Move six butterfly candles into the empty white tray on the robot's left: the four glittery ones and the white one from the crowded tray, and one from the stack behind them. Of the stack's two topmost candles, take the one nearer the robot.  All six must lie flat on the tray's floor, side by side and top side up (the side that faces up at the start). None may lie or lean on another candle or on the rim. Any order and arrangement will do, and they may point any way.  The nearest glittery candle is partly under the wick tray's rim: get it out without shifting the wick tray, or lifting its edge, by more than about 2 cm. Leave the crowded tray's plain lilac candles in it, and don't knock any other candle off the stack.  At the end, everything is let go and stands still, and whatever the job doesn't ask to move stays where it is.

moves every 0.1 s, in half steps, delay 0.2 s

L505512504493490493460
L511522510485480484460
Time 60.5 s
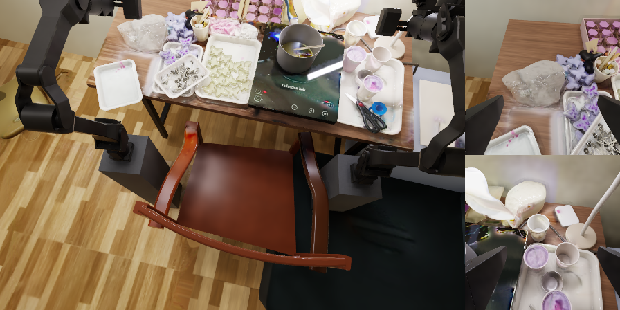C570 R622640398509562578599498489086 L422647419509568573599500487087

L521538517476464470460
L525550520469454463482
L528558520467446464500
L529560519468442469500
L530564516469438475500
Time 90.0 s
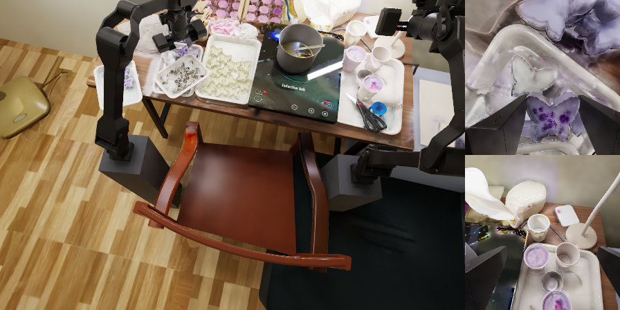C570 R622640398509562578599498490086 L457705431491599512588502547045

L498462501
L481450482500504500500
L461446463500508500500
L441466443500512500500
L428486430500516500500
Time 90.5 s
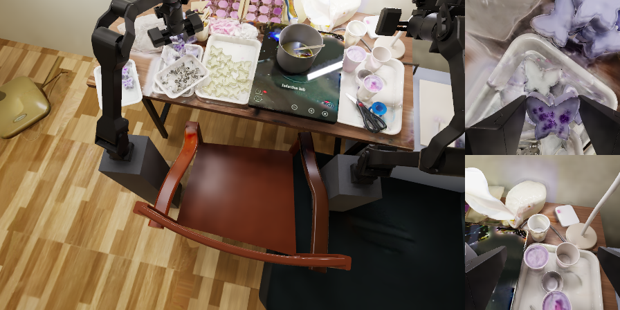C570 R622640398509562578599498490086 L455699430491599512589502546045

L423500423500516500500
L425502425503516501500
L423504426501514502500
L425504425500512500500
L423506423500514500500
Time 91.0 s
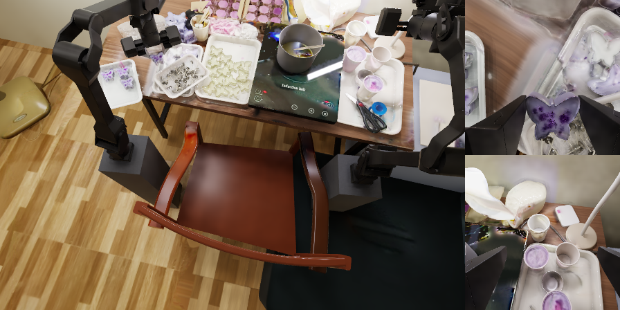C570 R622640398509562578599498490086 L438694413493599514594501535045

L423510423500516500500
L426520427500512500500
L428528430500506500500
L446530447
L460526461500502500500
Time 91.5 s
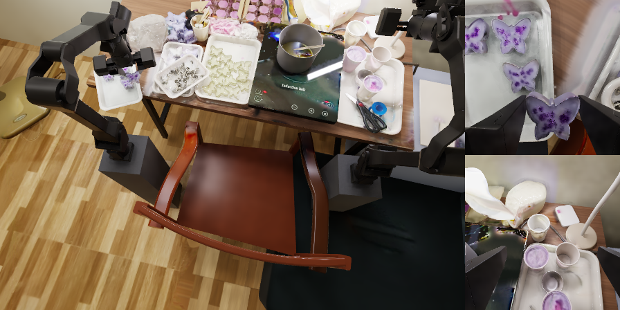C570 R622640398509562578599498490086 L417696393495599515597501523045

L482514480
L494504494
hold
hold
hold
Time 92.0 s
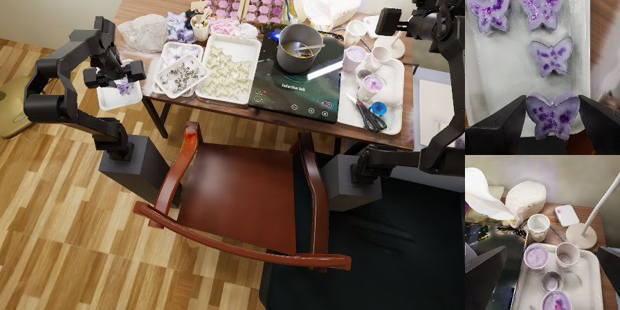C570 R622640398509562578599498490086 L410700386496599515598501522045

hold
L499516498504492499500
L498534497508486497500
L498542497503490498500
L499540498
L502530499
L501522497
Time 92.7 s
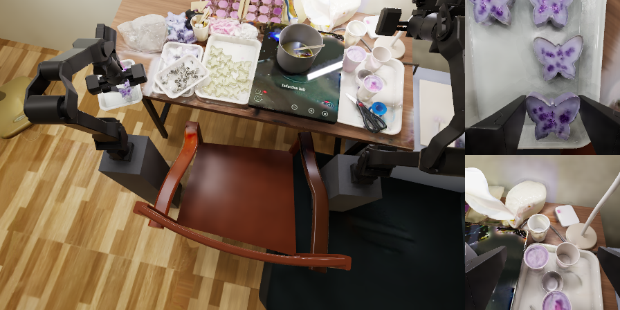C570 R622640398509562578599498490086 L410706386496598518596499528045

L500510500
L500504500
hold
hold
hold
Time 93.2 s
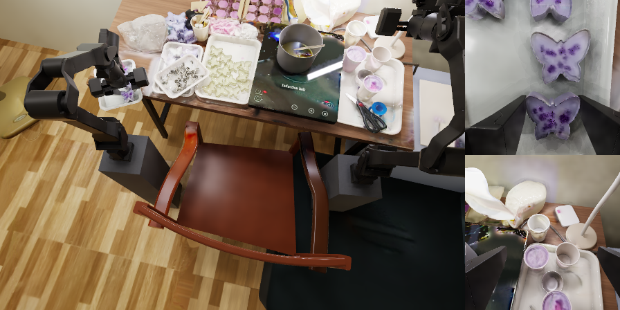C570 R622640398509562578599498490086 L410710386496598517596499528045

L500500500500500500514
L502500499500500500510
L500500500500498500505
hold
hold
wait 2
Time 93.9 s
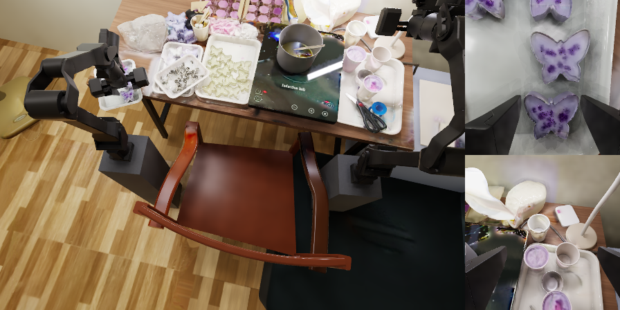C570 R622640398509562578599498490086 L410710386496598517596499528055

hold
L499486498
L500470500
L508446509503502501500
L514432515
L537434538503504501500
L554446558503504501500
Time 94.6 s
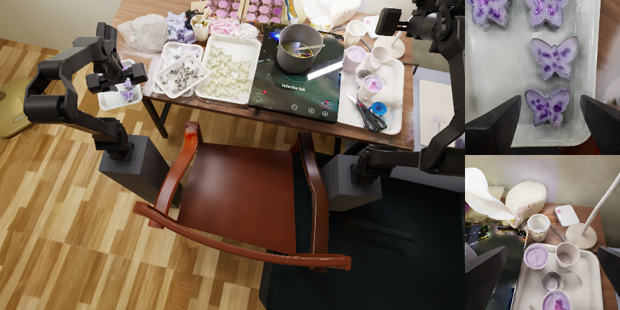C570 R622640398509562578599498490086 L411703387496598518596499527055

L569468572504506502500
L573486574504506502500
L575498578504506502500
L576500579506506501500
L575502578503508501500
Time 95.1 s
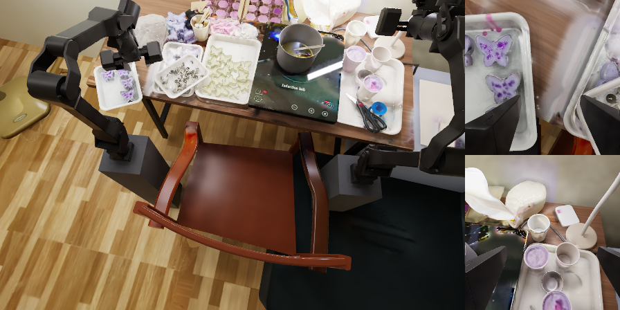C570 R622640398509562578599498490086 L426694402496598520597500523055

L575504578504508502500
L573506579504506502500
L573512574
L558510560
L544510545
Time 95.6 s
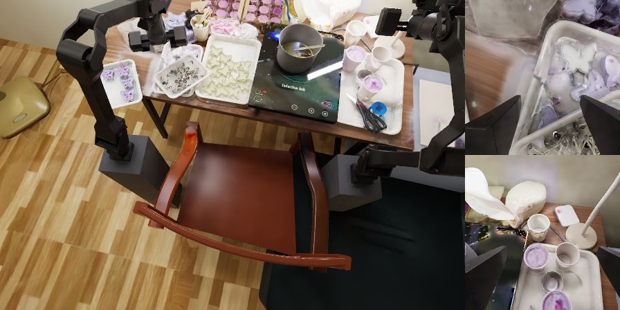C570 R622640398509562578599498490086 L445696421495597523599501517055

L521506522
L507502507
hold
hold
hold
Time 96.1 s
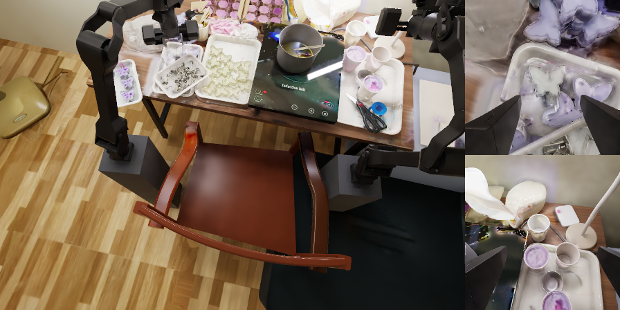C570 R622640398509562578599498490086 L452698429495597523599501517055

hold
L497522507
L496542512
L496552512
L498546511
L498536508
L500528507
L501514504
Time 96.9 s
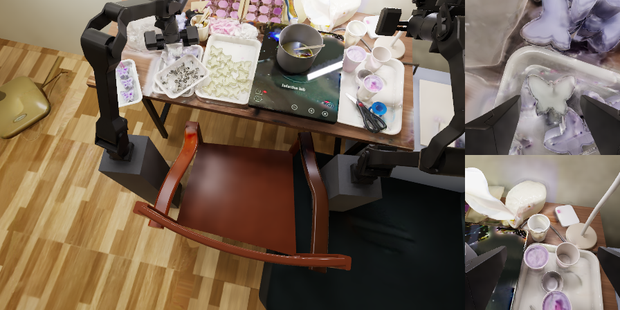C570 R622640398509562578599498490086 L451706431495597523598501518055

L501506502
hold
hold
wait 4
L499500498500502500482
L499500498500500500482
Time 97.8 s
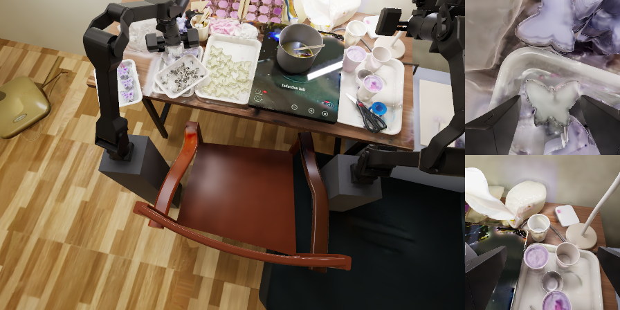C570 R622640398509562578599498490086 L451710432495597523598501517055

L501498502502500499494
hold
hold
hold
L493492500500500500506
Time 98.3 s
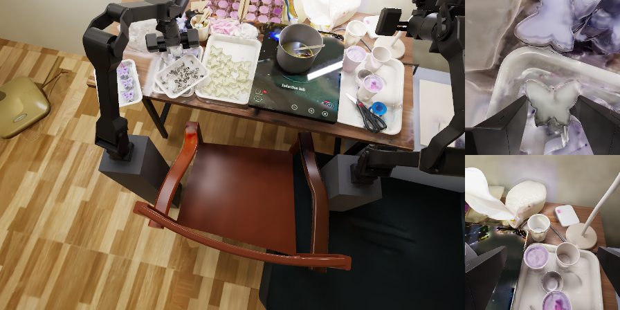C570 R622640398509562578599498490086 L451710432495597523599501517041

L487486502
L489468502
L496456501
L478440485500498500500
L456434469500496500500
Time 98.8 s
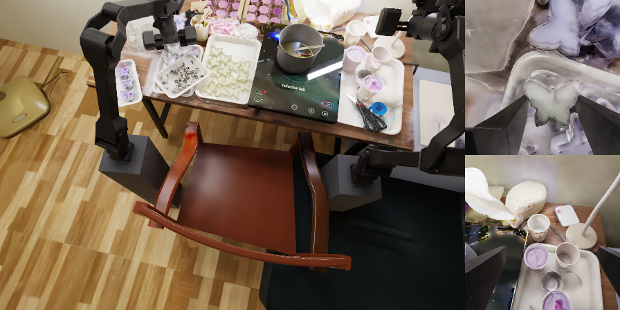C570 R622640398509562578599498490086 L449706432495597523599501517041

L431454450500492500500
L417476439502490499500
L408496433502490499500
L407502434503490501500
L407504432501490502500
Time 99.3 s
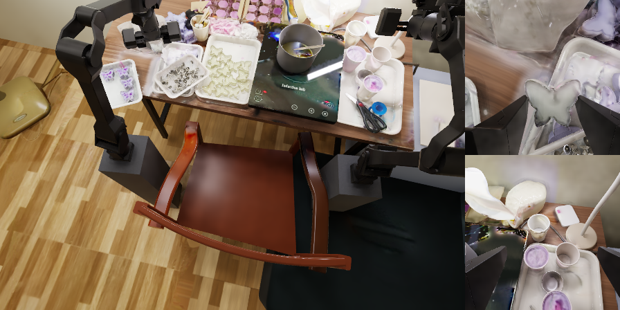C570 R622640398509562578599498490086 L435695422494597523597500523041

L408504433500492500500
L410504435502492499500
L408508433502490499500
L412512436502492499500
L412520436
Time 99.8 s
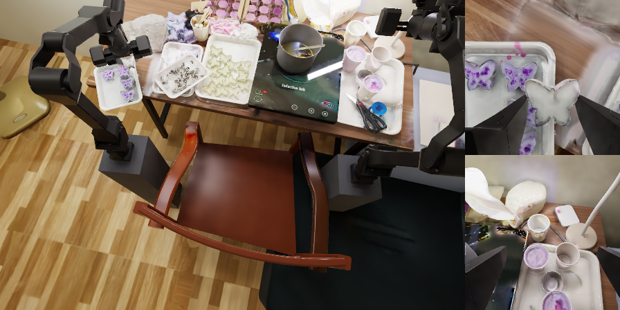C570 R622640398509562578599498490086 L412695405493597524595500531041

L431522450500498500500
L449520462
L475510483
L491504494
hold
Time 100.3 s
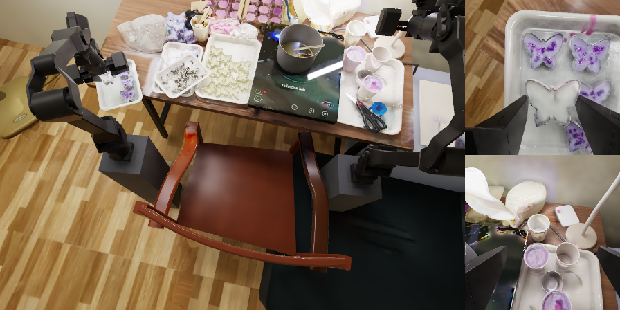C570 R622640398509562578599498490086 L395699392492597524594499534041

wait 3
L499516503500498500500
L499534503
L499542498
L498538501
L498528501
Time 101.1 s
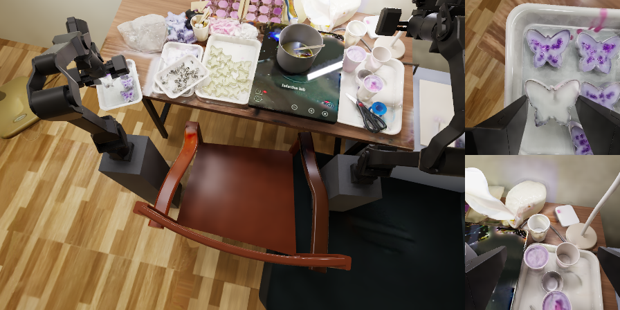C570 R622640398509562578599498490086 L394702392492597524594499534041

L499522498
L499512498
L501506497
hold
hold
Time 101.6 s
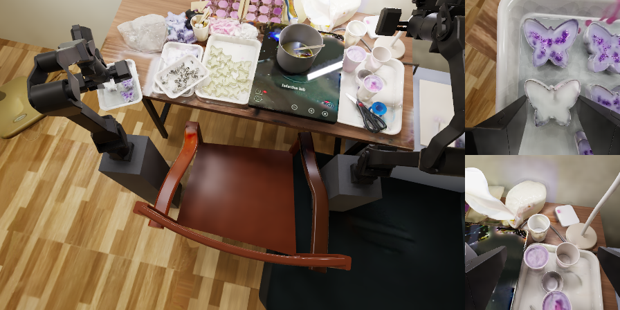C570 R622640398509562578599498490086 L394709392492597524594499535041

hold
hold
L500500500500500500514
L500500500500500500510
L498500501500500500505
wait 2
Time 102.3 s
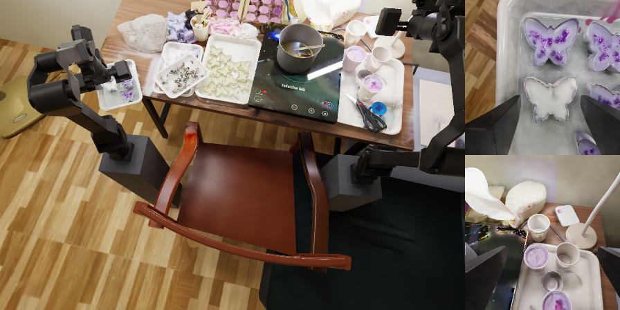C570 R622640398509562578599498490086 L394709392492597524594499535052

hold
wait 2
L501484502
L500468500
L505440504
L510424508500502500500
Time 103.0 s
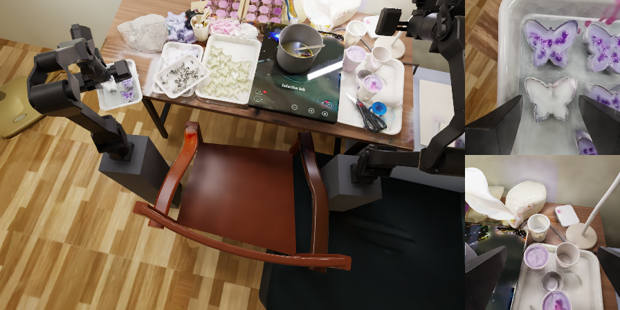C570 R622640398509562578599498490086 L394707392492597524594499534052

L529414526501504502500
L544414541501504502500
L564440558503508501500
L575468568503512501500
L584490574503512501500
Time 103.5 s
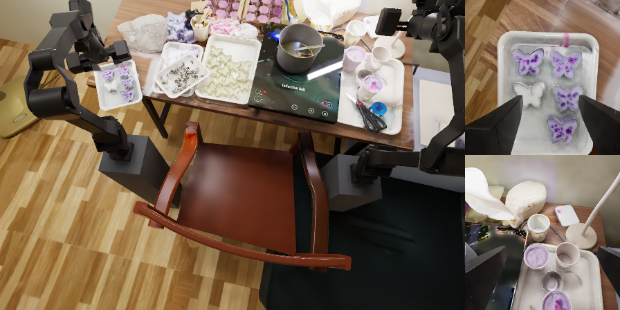C570 R622640398509562578599498490086 L399690397492597525595499532052

L583496575503510501500
L583498575503508501500
L584498577504508502500
L585500576504510502500
L584502574503510501500
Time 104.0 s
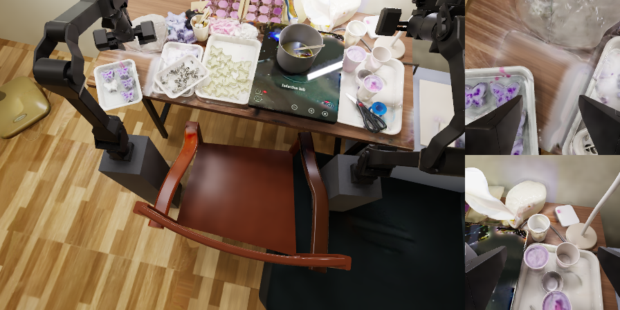C570 R622640398509562578599498490086 L419687415494596527597499523052

L583502575503510501500
L583502575503510501500
L583504575503508501500
L582510573501506502500
L566510557
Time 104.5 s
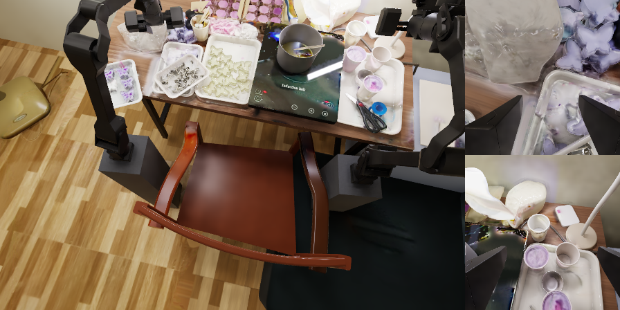C570 R622640398509562578599498490086 L443688436496595530599500513052

L548510545501502502500
L524506522
L507504507
hold
hold
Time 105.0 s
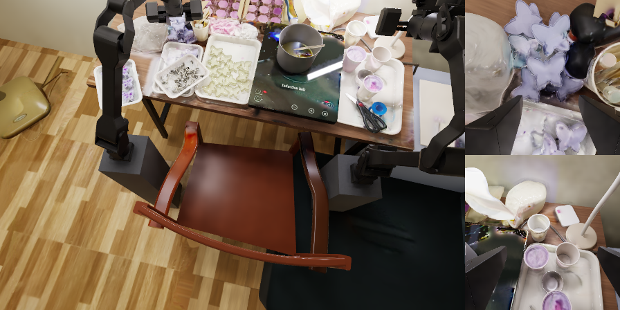C570 R622640398509562578599498490086 L455690447495595531599501511052

hold
L497518507500504500493
L495538515500508500493
L497546514500506500500
L499540513
L499530510
L501526509
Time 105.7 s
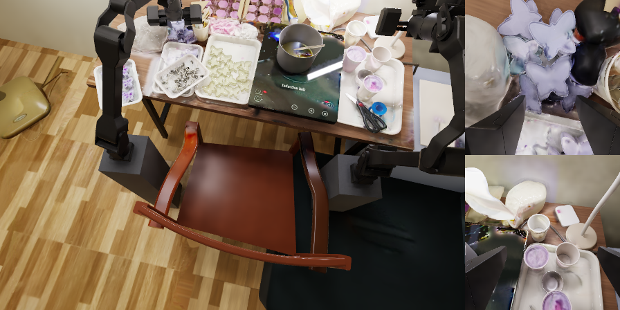C570 R622640398509562578599498490086 L454697449496595531600501507045

L501514504
L500506500
hold
hold
hold
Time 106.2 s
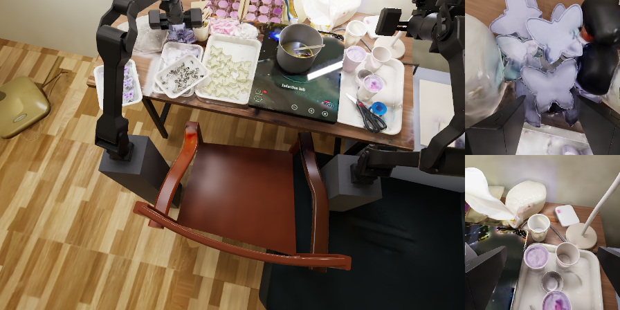C570 R622640398509562578599498490086 L454701450496595531600501508045

hold
L500502500499502498479
L501498502500502500479
L498498501500500500492
L502500499500500500495
L500500500500500500495
L500500500500500500495
L499498498500500500505
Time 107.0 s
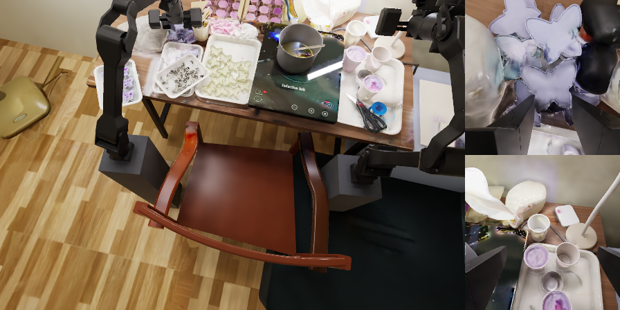C570 R622640398509562578599498490086 L454701450497595531600501507029

L501492494
L498474494
L498458494
L476450470
L457452445500496500500
L438472421
